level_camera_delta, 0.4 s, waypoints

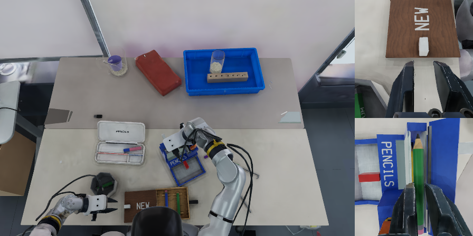R 6 914 306, -33 94 -3, -45 -13 88, 9. L -231 972 89, 76 65 5, 6 0 -100, 20. Camera 1039, 0 91 42, 100 0 0

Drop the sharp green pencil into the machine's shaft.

R500498501501500500513 L500500500500500500501
